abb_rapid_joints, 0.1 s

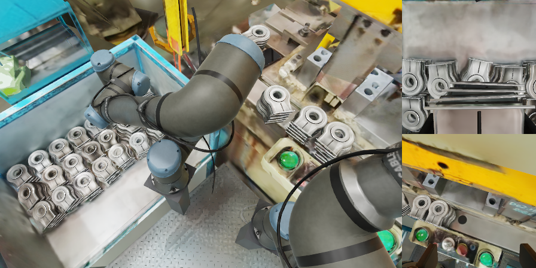R joints -139 -77 -43 -132 111 -45, 147 -451 1026, 49 -1 -87, -2 -100 0, 88. L joints -3 -71 -142 -58 89 197, 148 500 392, -1 -4 -100, -94 33 0, 85. Camera -212 -20 1261, 42 20 -89, 45 -89 1
T_ROB_R: MoveAbsJ [-139.1,-76.7,-42.8,-131.7,110.8,-44.7], vmax, fine, tool0;
T_ROB_R: g_MoveTo 87.6;
T_ROB_L: MoveAbsJ [-2.8,-71.3,-141.9,-57.7,89.4,196.6], vmax, fine, tool0;
T_ROB_L: g_MoveTo 85.0;

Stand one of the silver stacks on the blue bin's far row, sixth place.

T_ROB_L: MoveAbsJ [-0.7,-71.1,-142.5,-56.7,89.1,197.8], vmax, fine, tool0;
T_ROB_L: g_MoveTo 44.5;
